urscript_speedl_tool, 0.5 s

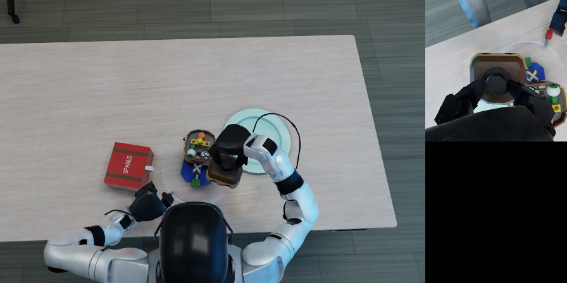R 44 842 242, -5 96 -29, -95 4 30, 27, tips -9 66 130, -11 99 129, -47 40 57. L -167 996 180, 4 81 58, 97 -17 16, 30, tips 3 65 123, 3 102 129, 45 46 56. Camera 1064, 0 94 34, 100 -1 0

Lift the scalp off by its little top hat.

speedl(in_tool([0.044, -0.015, 0.121, -0.03, 0.15, 0.13]), a=5) # right
rq_move(255) # right
set_thumb([0.000, 0.000, 0.000]) # right
set_index([0.000, 0.000, 0.000]) # right
set_middle([0.000, 0.000, 0.000]) # right
speedl(in_tool([0.031, -0.001, 0.000, 0.14, -0.11, -0.32]), a=5) # left
rq_move(156) # left
set_thumb([0.000, 0.000, 0.000]) # left
set_index([0.000, 0.000, 0.000]) # left
set_middle([0.000, 0.000, 0.000]) # left
